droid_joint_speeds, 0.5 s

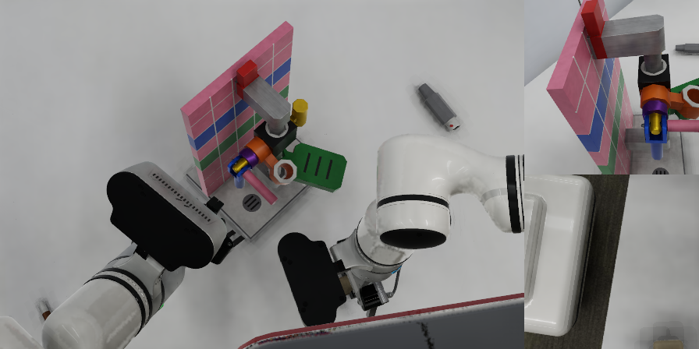R joints 53 108 -156 -74 54 66 -25, 239 -86 28, 0 1 -100, 98 18 0, 23. L joints -5 -103 134 119 -8 -55 -6, 317 76 172, 57 -39 -73, -70 -69 -18, 0. Camera 100 55 831, 35 -6 -93, -16 -99 0

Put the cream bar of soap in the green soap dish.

[0.16, -0.31, 0.37, -0.38, 0.24, 0.34, 0.34, 1.00, 0.00, 0.00, 0.00, 0.00, 0.00, 0.00, 0.00, 1.00]
